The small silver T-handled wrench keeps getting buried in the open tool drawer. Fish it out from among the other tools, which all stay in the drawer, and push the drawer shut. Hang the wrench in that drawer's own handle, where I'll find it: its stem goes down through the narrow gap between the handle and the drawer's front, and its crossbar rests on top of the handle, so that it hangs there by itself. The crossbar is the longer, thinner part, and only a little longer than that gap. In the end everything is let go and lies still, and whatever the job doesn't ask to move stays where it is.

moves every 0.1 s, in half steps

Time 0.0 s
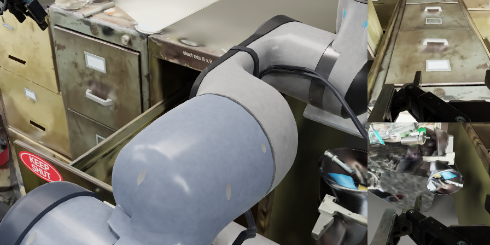C533 R576619427527588539418499558088e480579313 L394620556526588539418499558087e321577425

R476512515494490499492 L508502495494498494492
R453524530490480495492 L520504490488494489492
R436532541487474494492 L526506486483492485492
R424538548484468494491 L534508483479490482492
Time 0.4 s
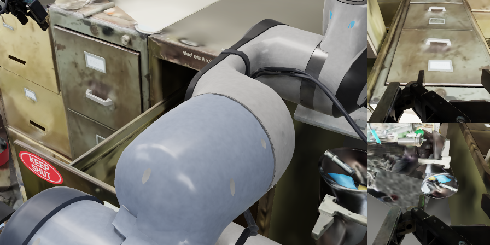C533 R570623431525589537414503551080e481578312 L396620555529588537417503556079e321577426

R422540549484466494491 L538508481477490482492
R426538547484466494492 L540506482474490481492
R424538548484466494492 L542504480474492481492
R425538550484466494492 L544500479472492482492
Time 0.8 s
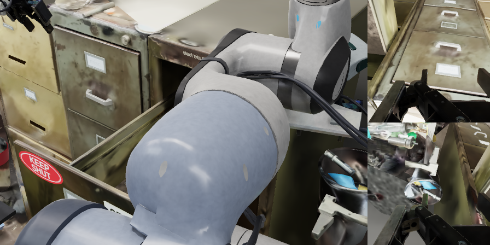C533 R559628438523591534407510537068e486577311 L400622553534589530416515551068e321575428

R428536550485466495491 L543496482472492482493
R425538554485464495492 L543496482472490482492
R425538557486464497491 L543496482472490482492
R425538557487464499492 L541496483473490484492
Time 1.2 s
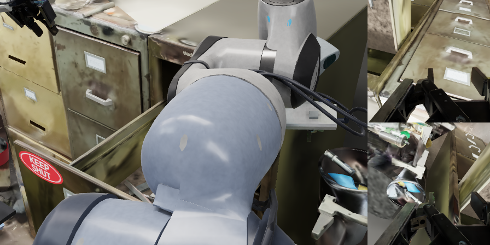C533 R548634444521593530403516520055e492573312 L404623551540589522415527545056e320573431

R423538558487464499491 L543496482472492485492
R421538559487464499492 L543494482472492485492
R421536559488466500492 L543494482472492485492
R420534560487464501492 L543494482470490486491
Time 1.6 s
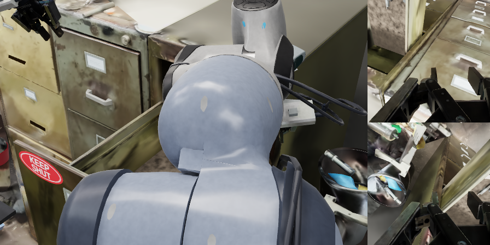C533 R538641450519595527402519502047e498568317 L409624548546588514416538538048e320571434

R419532563487464501492 L543496482470490486492
R421530562488464503492 L541494483470492486492
R420532565488464503491 L541494483470492486492
R417536564488464503492 L543494482470492486492
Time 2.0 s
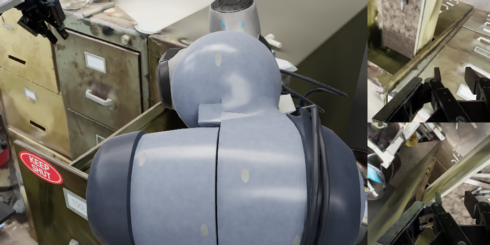C533 R527646457516596523403520484034e503562325 L413625546551586506417547530036e321569437

R421538562488466503492 L541494483471492488492
R419542563488464503491 L543494482469492489493
R419544563486464504491 L543494482469492489494
R421544559487464506492 L541492483469492489494
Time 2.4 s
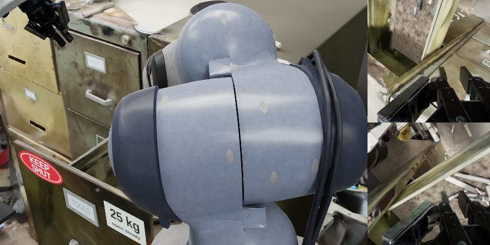C533 R517653464513597520408519466022e506556336 L418626543555583498418554520026e321566441

R421548559487464506500 L541494483469492489500
R421552559489464505500 L541492483468492490500
R425554557489466505500 L541492483468492490500
R427558556489464505500 L541492483468494490500
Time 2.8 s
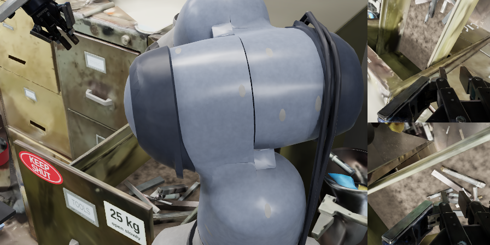C533 R507661470510598516415517450022e508553349 L422627541559580490421560510026e322564445

R428562555489464505500 L544492484468494490500
R432562553490464506500 L543492485469494491500
R435568551490464506500 L543492485467494493500
R437572550490464506500 L543492485467494493500
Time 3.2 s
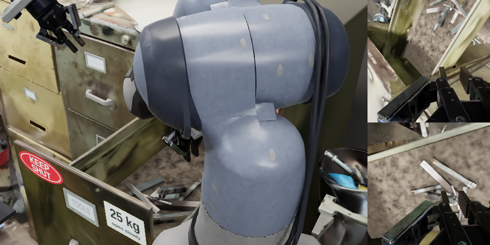C533 R498671476506599512425513435022e509551363 L427627539563576481423564499026e323562449

R440572547490464506500 L543492485468494494500
R443578545490464506500 L543492485468494494500
R447580543492464505500 L543492485468494494500
R452578540492466505500 L541492486468496494500
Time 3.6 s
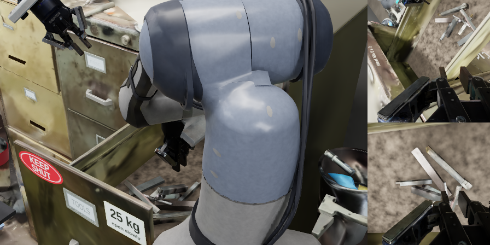C533 R492681480503600509436509424022e509552376 L431628536565572475425565490026e325560453

R464558532494474506500 L532490491475496494500
R473550529496480505500 L529490493479498497500
R478540526498484504500 L526488493479498497500
R481536522499486503500 L526486493479498497500
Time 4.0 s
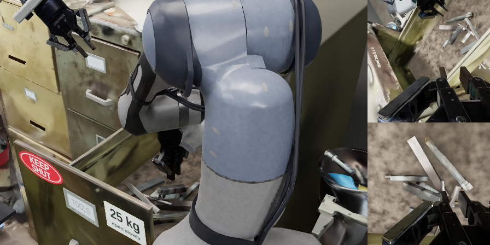C533 R488691483500600505445505417022e509555388 L434629535566568469426565482026e326558457

R481532519499488503500 L525486494482498497500
R483528518501490502500 L523488495485498498500
R486524516501490502500 L521488496486498497500
R486520516500490500500 L520488494486498497500
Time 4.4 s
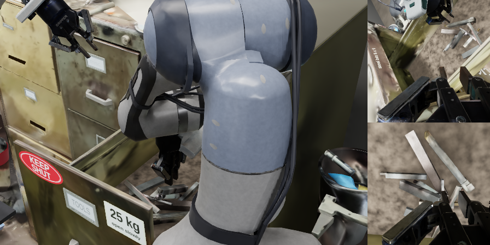C533 R487695483499600505448503415022e509557392 L435629534567566466426564479026e327557459

R488518515500490500500 L518486495486498497500
R489518516500492500500 L518486495486498497500
R489518516502492499500 L518486495487498499500
R492512514502492499500 L518486498489500498500
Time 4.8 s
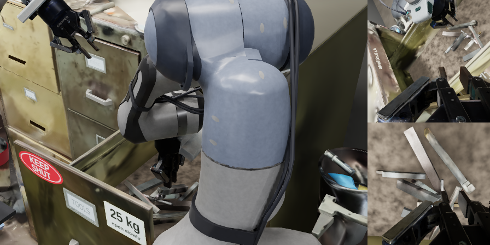C533 R486698484499600504450503414022e509557394 L436629534568565465427564476026e328557459

R494508513502494499500 L516486499492500498500
R494502513502494499500 L514486500492500498500
R496500512503494501500 L513486499492500498500
R496498512503494501500 L513486499492500498500
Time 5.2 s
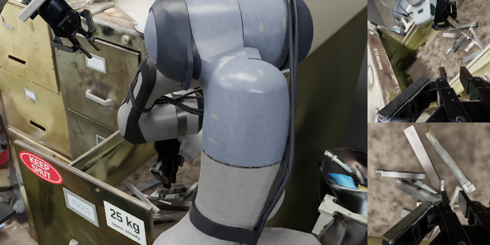C533 R485699484499600504450503413022e509558395 L437629534568564464427563475026e328557460

R496498512 L512488500494500499500
R496500509 L508494502
R497500507 L503498501
R500502504
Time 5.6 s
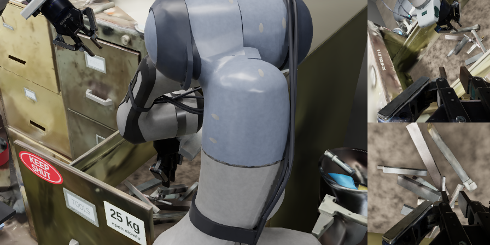C533 R485698485498600505452503412022e509558396 L438628534568563463427563474026e329556462

hold
hold
hold
hold
hold
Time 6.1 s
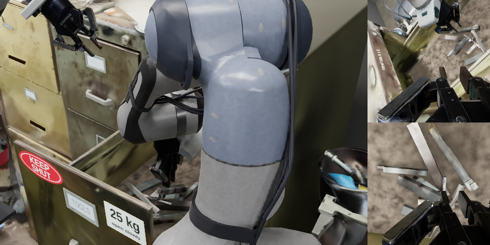C533 R485699485498600505452503412022e509558396 L438628534568563462427563474026e329556462

hold
hold
hold
hold
R500528500500500504500
